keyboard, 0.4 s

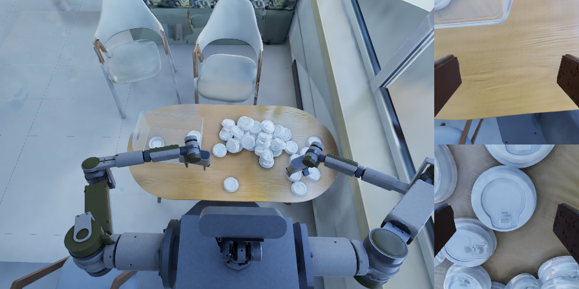R 398 1209 423, 0 100 0, -92 0 -40, 84. L -120 1165 436, -2 100 1, 99 2 -17, 84. Camera 1268, -1 90 43, 100 1 0

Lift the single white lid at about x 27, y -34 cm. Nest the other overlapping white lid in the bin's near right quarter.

L> d140 f48 s47 e8
